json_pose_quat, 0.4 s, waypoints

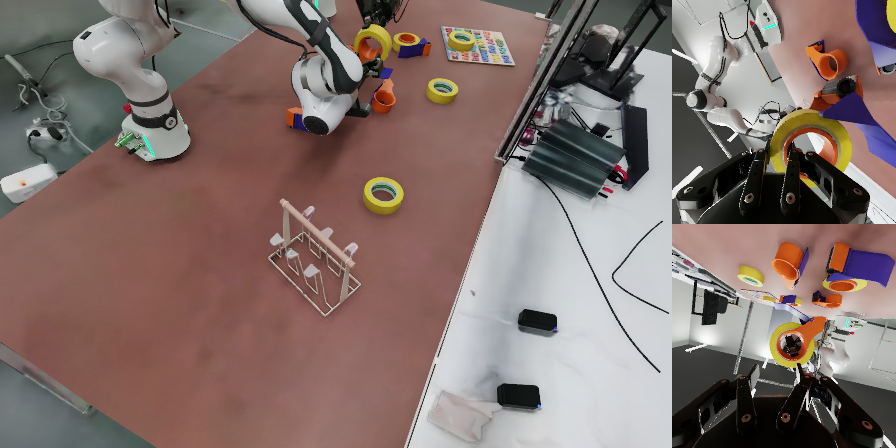R 489 -111 269, -3 100 0, -97 -3 -25, 65. L 438 2 285, 5 -99 -14, 47 14 -87, 28. Camera 851 -1134 873, -22 55 -80, 89 45 6
{"right": {"position": [0.489, -0.111, 0.269], "rotation": [0.554, -0.566, 0.423, 0.441], "gripper": 0.065}, "left": {"position": [0.438, 0.002, 0.285], "rotation": [0.176, 0.166, 0.735, -0.634], "gripper": 0.028}}

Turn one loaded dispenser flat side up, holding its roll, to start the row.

{"left": {"position": [0.434, -0.028, 0.301], "rotation": [0.072, 0.046, 0.706, -0.703], "gripper": 0.000}}
